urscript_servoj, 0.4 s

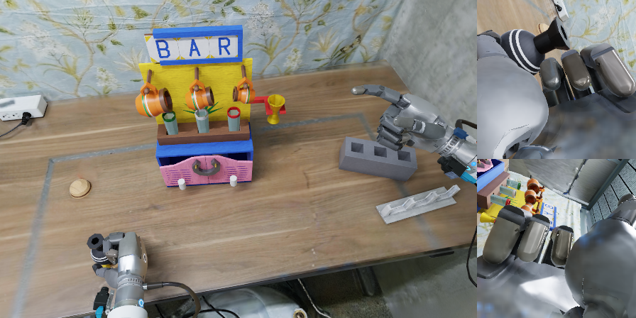R joints -79 -40 32 -110 56 -6 52, 423 -279 401, -11 98 19, -95 -16 27, 92, tips -68 -109 234, -70 -222 234, -22 -139 139, -2 -145 133, 13 -153 127. L joints 89 36 17 -128 153 -7 -30, 415 298 60, 47 84 -25, 88 -46 10, 60, tips -58 136 219, -62 213 220, -21 150 135, -3 156 125, 14 163 110. Camera 108 26 793, 57 -12 -82, -20 -98 0
servoj([-1.3856, -0.6990, 0.5507, -1.9272, 0.9845, -0.1056, 0.9097]) # right
rq_move(6) # right
set_thumb([-0.068, -0.109, 0.234]) # right
set_index([-0.070, -0.222, 0.234]) # right
set_middle([-0.022, -0.139, 0.139]) # right
set_ring([-0.002, -0.145, 0.133]) # right
set_little([0.013, -0.153, 0.127]) # right
servoj([1.5483, 0.6301, 0.2981, -2.2300, 2.6733, -0.1233, -0.5292]) # left
rq_move(93) # left
set_thumb([-0.058, 0.136, 0.219]) # left
set_index([-0.062, 0.213, 0.220]) # left
set_middle([-0.021, 0.150, 0.135]) # left
set_ring([-0.003, 0.156, 0.125]) # left
set_little([0.014, 0.163, 0.110]) # left

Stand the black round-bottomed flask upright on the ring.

servoj([-1.3869, -0.6950, 0.5507, -1.9241, 0.9845, -0.1029, 0.9103]) # right
rq_move(1) # right
set_index([-0.069, -0.222, 0.234]) # right
set_ring([-0.002, -0.145, 0.134]) # right
servoj([1.5456, 0.6274, 0.3115, -2.1930, 2.7000, -0.0732, -0.5238]) # left
rq_move(208) # left
set_ring([-0.003, 0.156, 0.126]) # left
